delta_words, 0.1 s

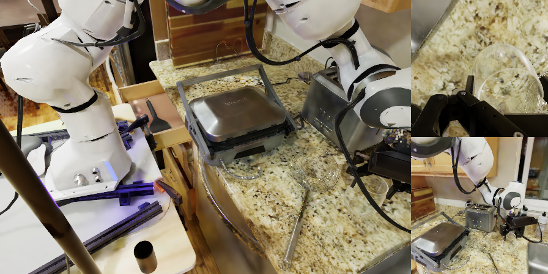R 409 549 399, -1 100 0, -90 -1 44, 74. Camera 664, 0 68 73, 100 0 0

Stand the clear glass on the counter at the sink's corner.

R right 4 near 1 tipright 1 close 40
